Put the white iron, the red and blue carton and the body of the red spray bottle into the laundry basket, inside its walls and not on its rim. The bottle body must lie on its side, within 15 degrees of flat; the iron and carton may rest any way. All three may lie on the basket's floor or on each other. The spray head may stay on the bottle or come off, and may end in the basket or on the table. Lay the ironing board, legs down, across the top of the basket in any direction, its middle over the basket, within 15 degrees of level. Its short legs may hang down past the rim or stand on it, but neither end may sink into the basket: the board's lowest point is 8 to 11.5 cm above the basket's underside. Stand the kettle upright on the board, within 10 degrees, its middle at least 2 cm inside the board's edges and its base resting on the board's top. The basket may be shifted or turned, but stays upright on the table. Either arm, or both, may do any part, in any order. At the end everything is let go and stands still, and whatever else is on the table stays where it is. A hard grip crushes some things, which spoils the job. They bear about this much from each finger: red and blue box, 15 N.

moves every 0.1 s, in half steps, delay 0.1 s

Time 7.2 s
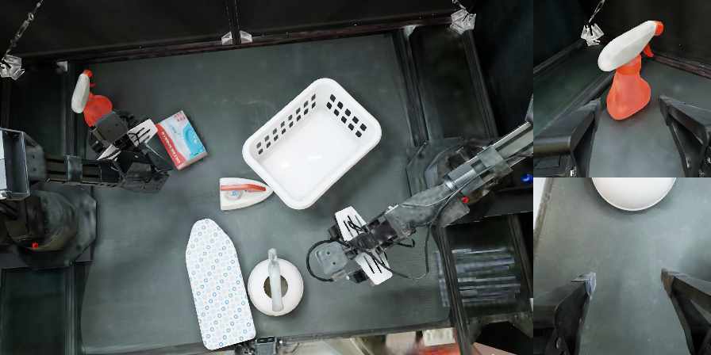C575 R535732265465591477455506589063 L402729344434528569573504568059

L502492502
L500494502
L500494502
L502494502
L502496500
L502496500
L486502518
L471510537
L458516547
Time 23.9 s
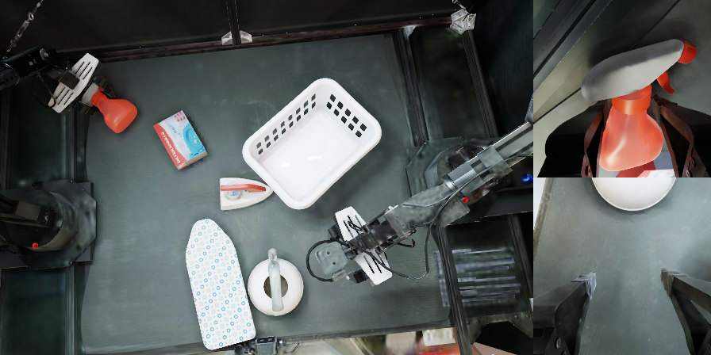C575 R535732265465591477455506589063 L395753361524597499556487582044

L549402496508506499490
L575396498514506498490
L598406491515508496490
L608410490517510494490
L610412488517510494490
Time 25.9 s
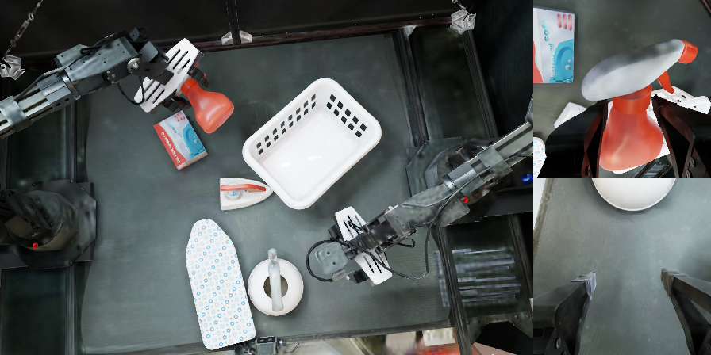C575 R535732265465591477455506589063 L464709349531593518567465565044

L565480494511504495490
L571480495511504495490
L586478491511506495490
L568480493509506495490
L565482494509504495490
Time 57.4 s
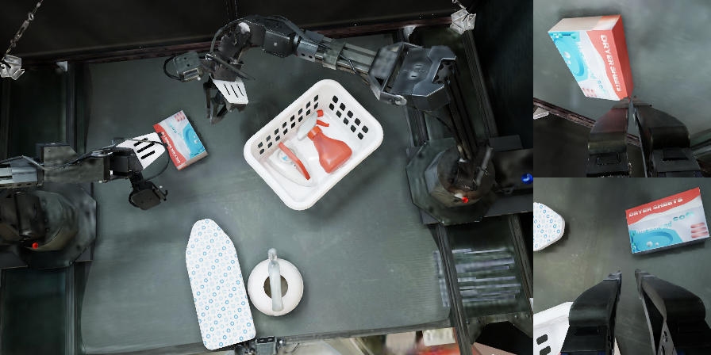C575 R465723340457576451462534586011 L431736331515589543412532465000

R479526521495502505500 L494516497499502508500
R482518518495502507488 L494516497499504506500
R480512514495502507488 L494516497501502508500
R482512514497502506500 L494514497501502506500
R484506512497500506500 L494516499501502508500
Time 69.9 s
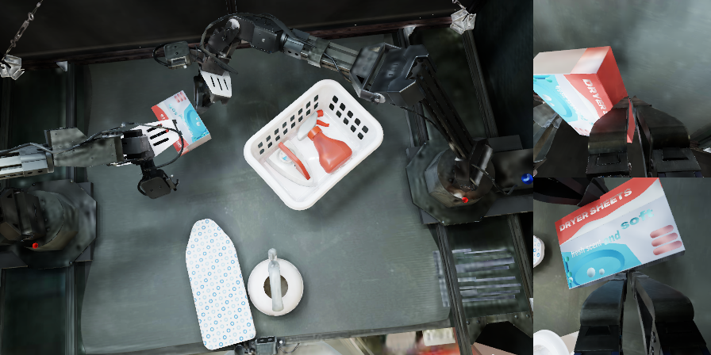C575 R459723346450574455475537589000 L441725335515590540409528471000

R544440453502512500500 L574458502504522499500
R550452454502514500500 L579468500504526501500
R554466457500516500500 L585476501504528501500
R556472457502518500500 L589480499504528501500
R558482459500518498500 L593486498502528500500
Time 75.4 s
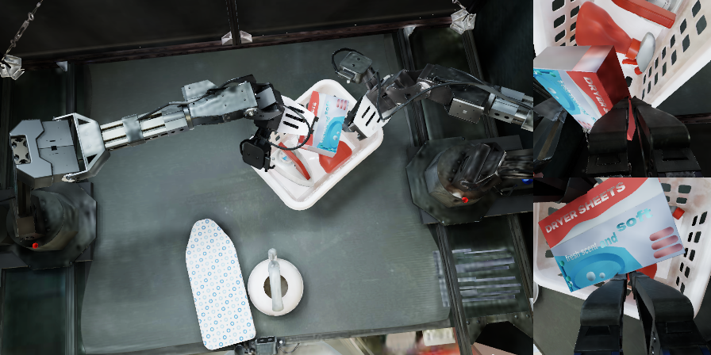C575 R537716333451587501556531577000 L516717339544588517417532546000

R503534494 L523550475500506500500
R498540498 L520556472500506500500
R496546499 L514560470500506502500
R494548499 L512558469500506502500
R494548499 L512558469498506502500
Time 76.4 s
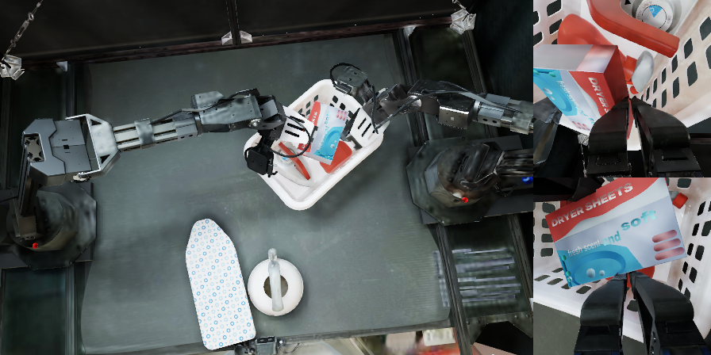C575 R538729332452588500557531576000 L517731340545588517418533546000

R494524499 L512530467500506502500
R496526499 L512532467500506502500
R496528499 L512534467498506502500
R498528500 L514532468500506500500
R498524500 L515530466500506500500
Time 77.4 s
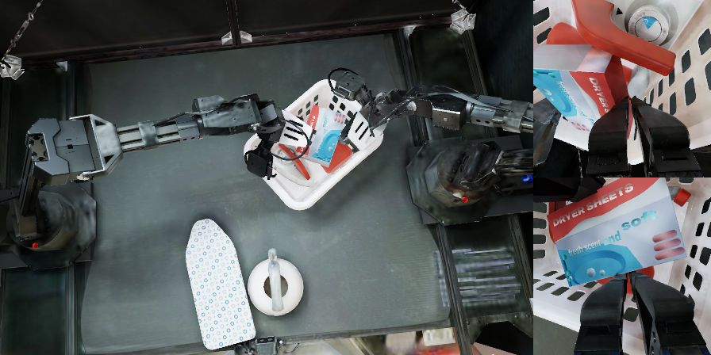C575 R537733332452588500557531576000 L517736340545588517418533546000

R496512499 L512516467500506500500
R498512500 L512516467500506502500
R498512500 L512514467498506502500
R498512500 L512512467500506500500
R498512502 L512514467500506500500
R498512502 L514512468500506500500
R498512502 L514512468500506500500
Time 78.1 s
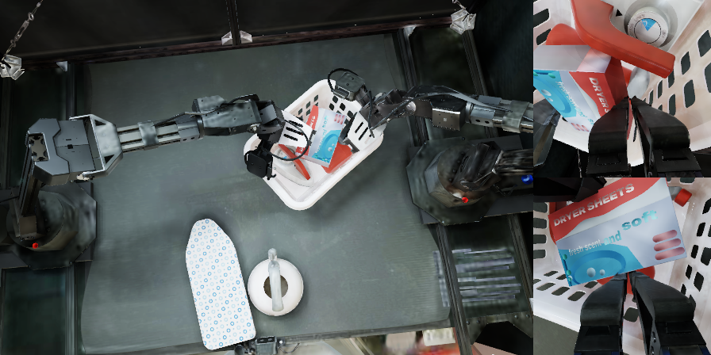C575 R537733332452588500557531576000 L517736340545588517418533546000

R498512502 L514510468500506500500
R498512502 L512510467500506500500
R500512500 L503510480500504502500
R498512502 L491510491500500502500
R500512500 L487478492
R500512500 L487446494502498500500
R502512498 L491442495
R514504498 L494432487503498496500
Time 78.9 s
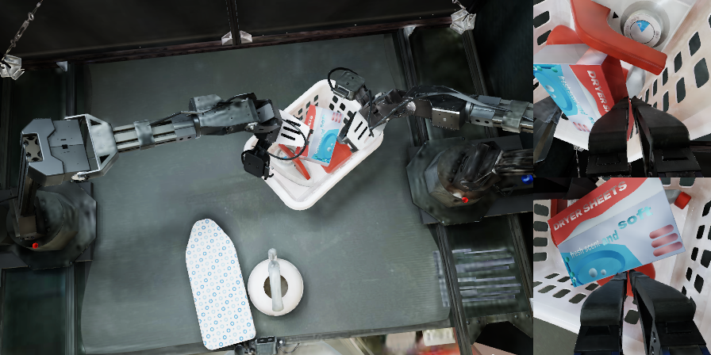C575 R537733332451587501557531576000 L515732340543589517417532545000

R525498497 L493422477501496496500
R527496497500498498500 L495422473
R528484500 L492440451499492492500
R527472497 L489456430498486488500
R524460499499500494500 L483468413496484487500
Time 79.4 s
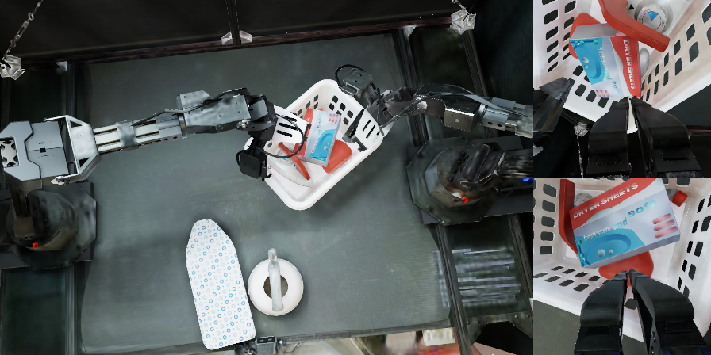C575 R541727331450586501555532577000 L512720334546587518415537537000

R514470502 L489482432497490492500
R502468500499498496500 L486488436499490492500
R491462495499494496500 L481490433497484490500
R485454492499492496500 L478486419498482488500
R485468492500492498500 L485490431499492492500
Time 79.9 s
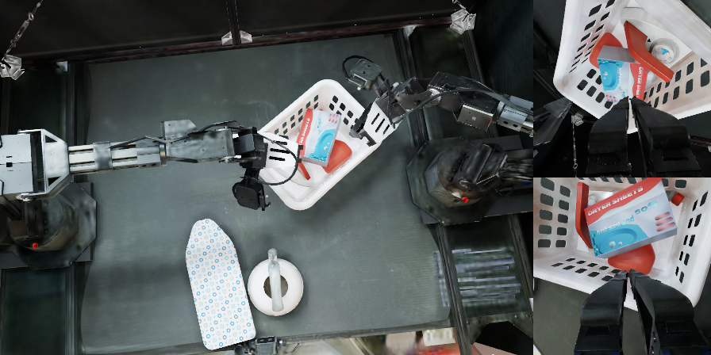C575 R541716330450586499554532577000 L509716319551583522414546523000

R466482483500486498500 L485492431499492492500
R443490476500482500500 L481492431497486490500
R427492468498478500500 L478490419496482487500
R443498476498484498500 L485494431499490492500
R442500478498484498500 L484498433499490492500
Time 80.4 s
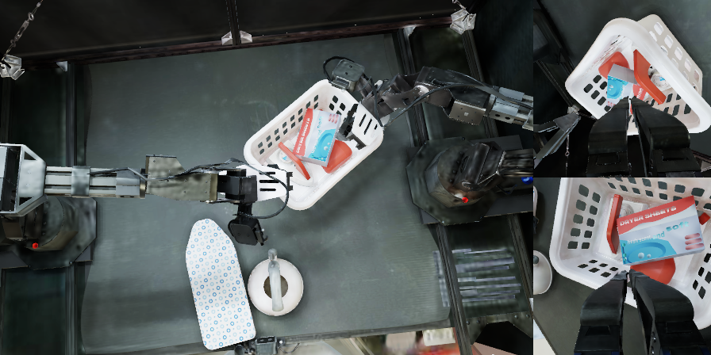C575 R531711325448585493544534583000 L506713304555580524417554511000

R435500475498482500500 L481500433497486490500
R424498468500478502500 L478500420497482490500
R443502476500482500500 L484502433501490492500
R441508476500480500500 L482506435501490492500
R433514475500478500500 L481510433499486490500
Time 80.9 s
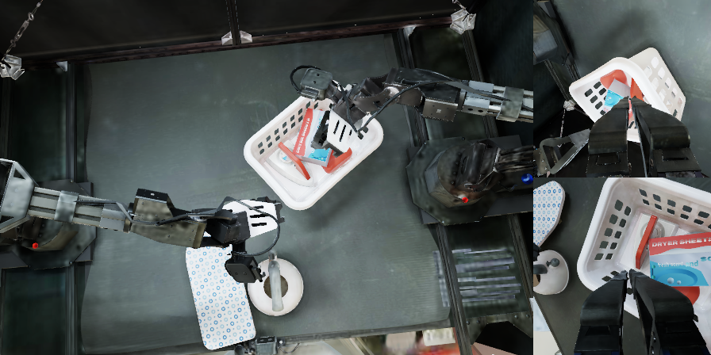C575 R518709321448584486533535588000 L503713290558577529421561498000

R422516466500476502500 L478510422498482488500
R441516474500482500500 L482508435499490492500
R441522474500482500500 L482512437501490492500
R435528473500480502500 L480518437499484490500
R426532468500476502500 L478524422499482490500
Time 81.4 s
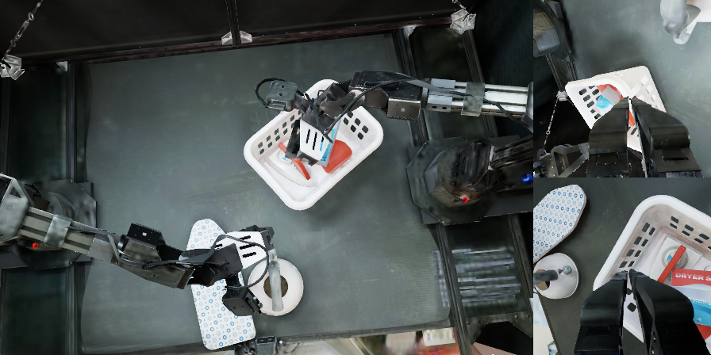C575 R504711315449583477518536591000 L499713277560572534429568482000

R443528474500482502500 L484528435503490494500
R443532474500482502500 L486534438503490494500
R437536474502478502500 L486534438499484492500
R428542466500476502500 L484536423499482490500
R447534473500482502500 L488528434501490492500
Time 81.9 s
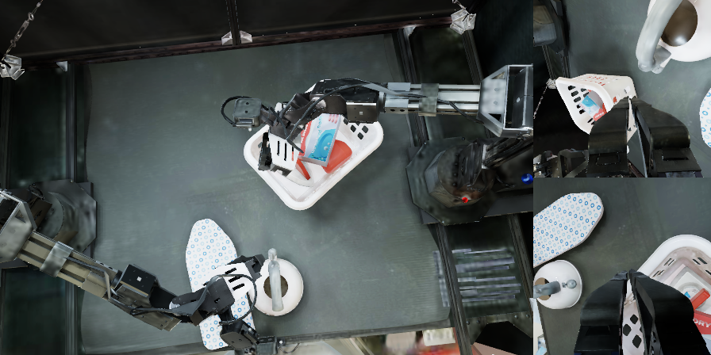C575 R490716309451582469503537593000 L495717263560569539437572470000

R449538473500482502500 L490528436503490492500
R441544472500480502500 L488530434500484488500
R433550469500478502500 L486536424500482488500
R453540474500482502500 L488528436501490490500
R453540474500482502500 L488532438501490490500
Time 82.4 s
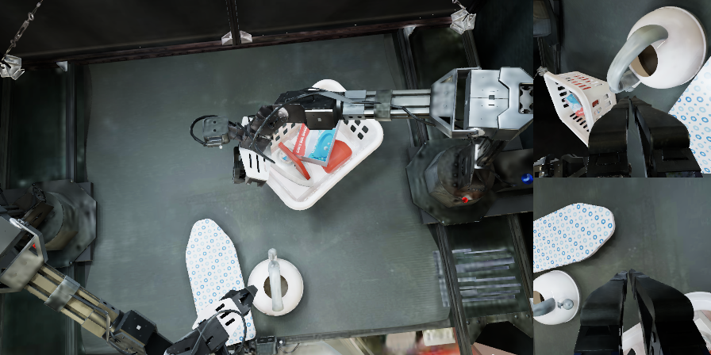C575 R478723304454580462490538592000 L491722249560567544447575460000

R445546471500480502500 L490532438500484488500
R438554468500476502500 L487538428500482486500
R455542474500482502500 L488530438501488490500
R455540474500482502500 L488530438501488490500
R447544471499480504500 L488534438500484488500
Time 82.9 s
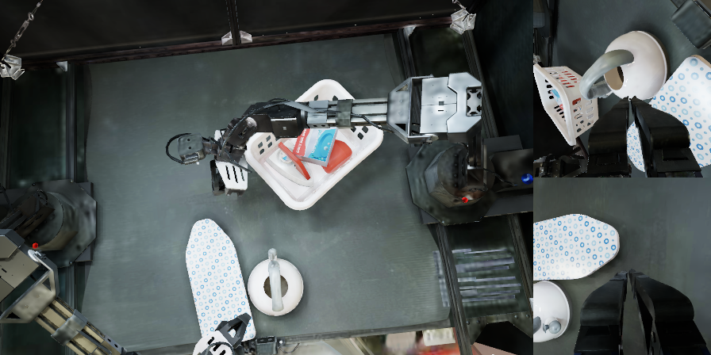C575 R467731300457579456477538590000 L489728236559564549459577451000

R444550468500478502500 L485538431500484486500
R457540472500482502500 L486530440502490488500
R478524481500490502500 L487526448501490490500
R491510491 L491522459501490490500
R497504496 L493520461501490490500
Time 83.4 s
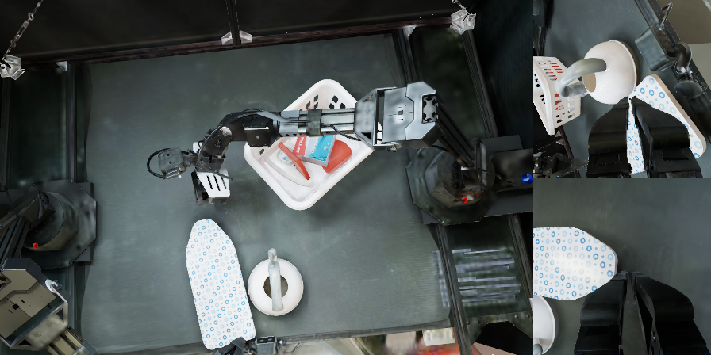C575 R459737296460578451468538587000 L486734225557561555470578444000

R499504496 L493520465503494492500
R501506496 L492518469503496494500
R499502496 L495514475503496494500
R501506496 L495512479503496494500
R499502496 L495510479503496492500
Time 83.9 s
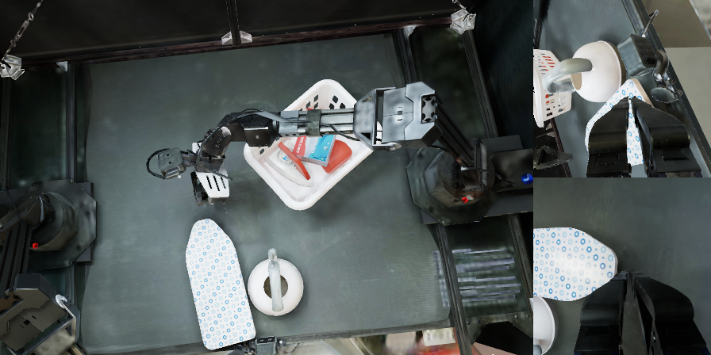C575 R459737296460578451468538587000 L485736220556560557475578442000

R501504496 L495510479503498492500
R501504496 L495510479503498494500
R499502496 L498508486
R501504496 L497506490
R501504496 L499504492
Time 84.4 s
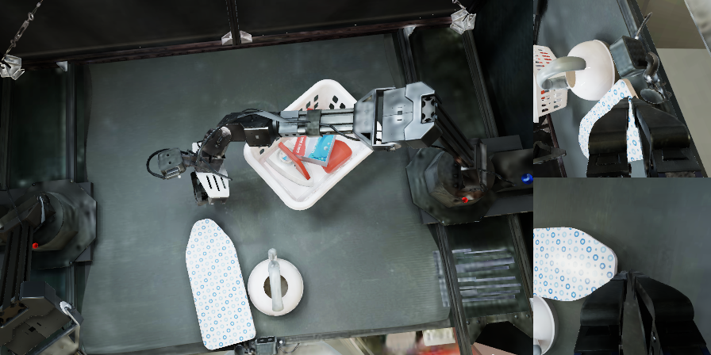C575 R459737296460578451468538587000 L484738217555560558478578441000

R501504496 L499502494503502494500
R501504496 L499502494503502494500
R501504494 L499504496504502497500
R501504496 L499504496506502497500
L499502496504502497500
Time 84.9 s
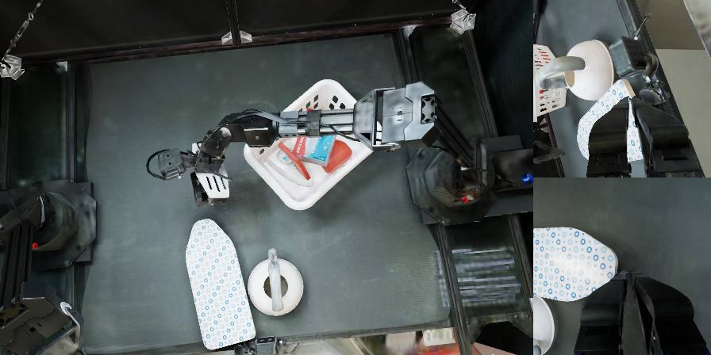C575 R459738295460578451467537587000 L484738217555560558479577440000

L499502496504502497500
L499502496504502497500
L501502496504502497500
L499502494504502497500
L499502496504502497500
L501502496504502497500
L499502494504502497500
L499502496504502497500
L499504494504502497500
L501504496504502497500
L499502494504504497500
L499502494504502497500
L499502496504502497500
L499502496504502497500
L499504494504504497500
L501502496504502497500
L500500498504502497500
L498502498506502497500
R495524493 L496526497504502497500
R493546491500498500500 L496546499504502497500
R496546487 L494550499506502497500
R496540485 L491546505508502499500
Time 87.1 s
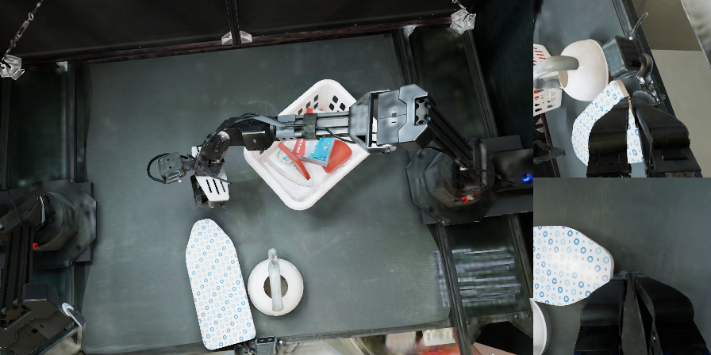C575 R458743295461578451466537587000 L484742217555560558480577439000

R496532483 L491540507508502497500
R498532484 L491536509506502497500
R500528486 L493534507506502497500
R503522490 L495528507506502499500
R504514488 L496528512
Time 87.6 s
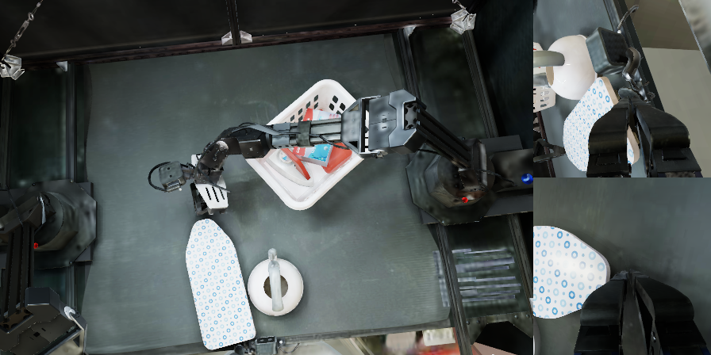C575 R457749292460578451466537586000 L482746217556559558481578440000

R508516487 L496532516506502501500
R510518483 L497532520
R510520483 L499532524
R512522483 L500534528
R511516489 L503532527
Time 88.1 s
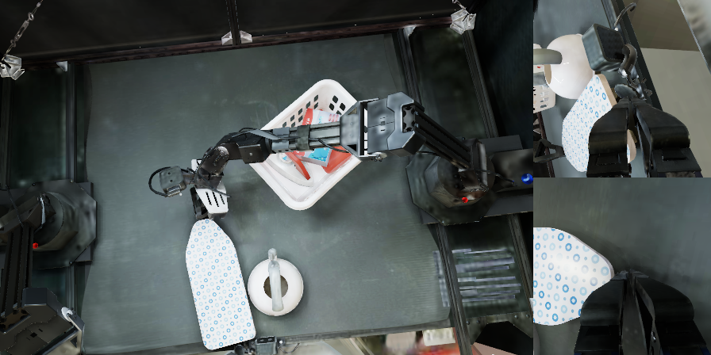C575 R457750290460577451465536586000 L481748218558558557480578441000

R511514493 L505530525
R508510497 L505526525
R508512497 L505528525
R508510497 L505528523
R508512497 L509524523
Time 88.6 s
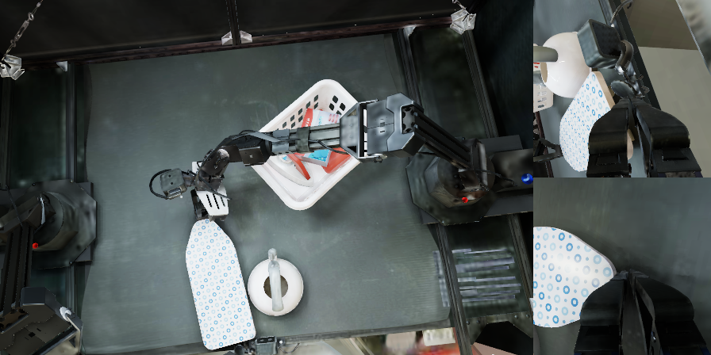C575 R457751289460578451465536586000 L480749218557559557479577440000

R508510497 L511520528506496501500
R508510497 L511520526506498499500
R508510497 L511518526506498499500
R508510497 L513514526508498499500
R508508497 L513514526506496499500
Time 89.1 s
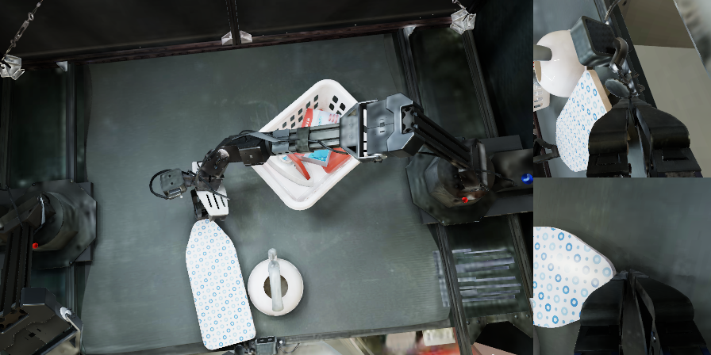C575 R457751289460578451466537586000 L479750218557560556479577440000

R508508497 L515512526506496499500
R508508497 L515512526508498499500
R506506497 L515510526506498497500
R504504497 L515510526506498497500
R504504499 L515508524506498497500
R504504499 L515508524506498499500
R506506497 L515510524508498499500
R504504499 L515510524506498499500
R504504497 L515508524506498497500
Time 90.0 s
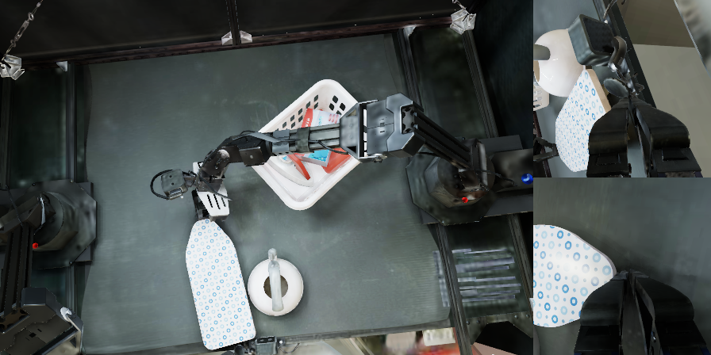C575 R457751289460578451466537586000 L479750218556560557478577440000

R506506497 L515510524506498497500
R506506499 L515508524506498497500
R504504497 L515508524506498497500
R504504499 L515508524506498497500
R506506497 L515508524506498497500
R504504497 L504506519506498497500
R506506499 L496504514506498497500
R504504499 L491502511506498499500
R504504497 L491502507506498499500
R504504499 L494502511506500497500
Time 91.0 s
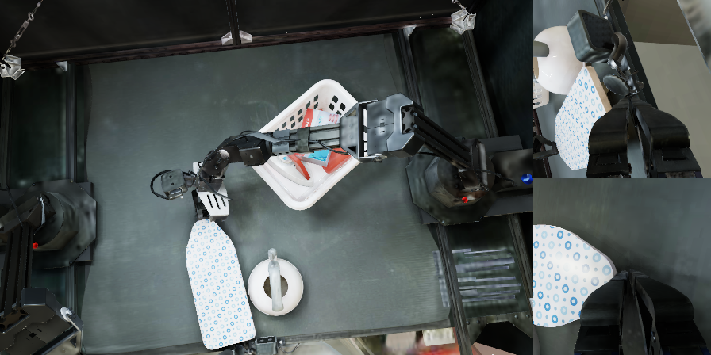C575 R457751289460578451466537586000 L478751219555560558479577440000

R506506499 L500502516504502497500
R506506499 L504502519
R504504499 L510496513
R504504499 L518490514503500494500
R506506499 L516488514503500494500
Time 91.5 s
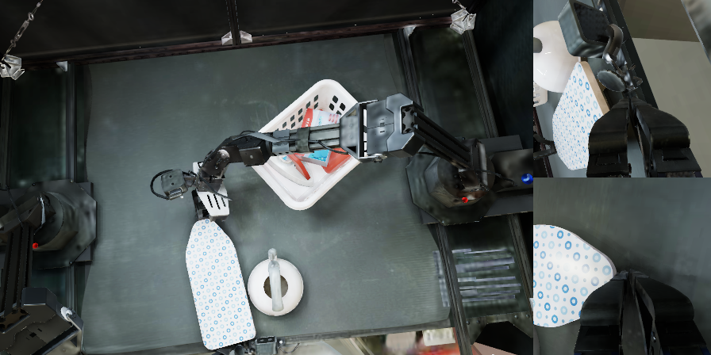C575 R457751289460578451466537586000 L478753221555560558478578441000

R504504499 L513488510503500494500
R504504497 L509488509
R506506497 L509488509
R504504499 L509490509
R504504497 L509490509
R504504499 L509488509
R506506499 L509488509
R506506497 L509490509
R504504499 L509488509
R504504499 L509490509
R504504499 L509488509
R506506499 L509490509
R504504499 L509490511
R504504499 L509488509
R506506499 L509490509
R504504497 L509488509
R504504499 L509488509
R504504499 L509490509
R504504499 L509490509
R506506497 L509488509
R504504497 L509490509
R504504497 L509488509
R504504499 L507488509
R504504497 L509488509
R504504497 L509490511
R508506499 L511490511
R510504497 L512488518
R513504496 L511488522
R511500493 L511488526
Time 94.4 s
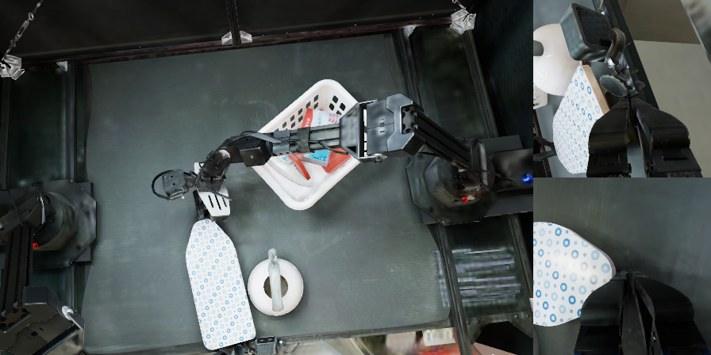C575 R458753289461578451466537587000 L479753221556560557478577441000

R507494491 L511488528504498497500
R506492489 L510488530504498497500
R504490484 L510486532504496497500
R504486482 L508488531504496497500
R504486482 L508490533506494497500
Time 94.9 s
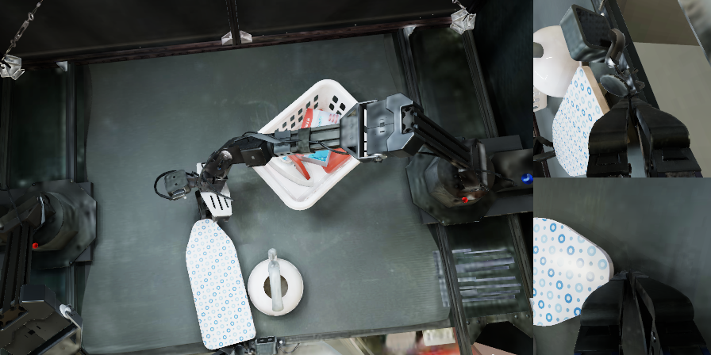C575 R459754289461578452467537587000 L479753221557560556477577440000

R507488479 L510488534507494495500
R507486477 L507490535506494497500
R507486475 L509488536506494497500
R505486474 L507490535506494497500
R506486471 L509490536506494497500
